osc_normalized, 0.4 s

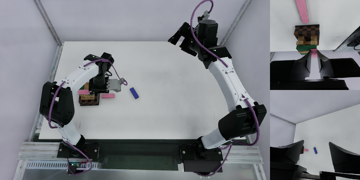R 444 -175 327, 84 28 -46, 0 -85 -53, 92. L 288 252 125, 0 15 -99, -100 -5 -1, 23. Camera -157 15 945, 49 1 -87, 2 -100 -1

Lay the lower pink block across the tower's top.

[0.000, 0.000, 0.000, 0.000, 0.000, 0.000, -1.00, 0.001, -0.002, -0.005, 0.000, 0.000, 0.000, 0.72]
